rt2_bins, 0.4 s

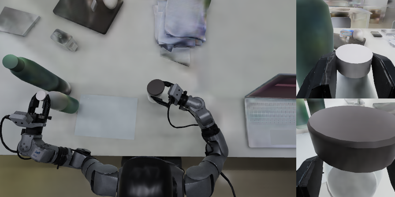R 330 -19 161, 40 90 -17, 91 -41 -2, 66. L 270 396 264, 99 -10 3, -10 -99 4, 35. Camera 146 7 850, 21 1 -98, 2 -100 -1

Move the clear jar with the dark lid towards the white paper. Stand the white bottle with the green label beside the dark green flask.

0 128 130 111 127 129 128 175 112 165 114 129 127 158 255
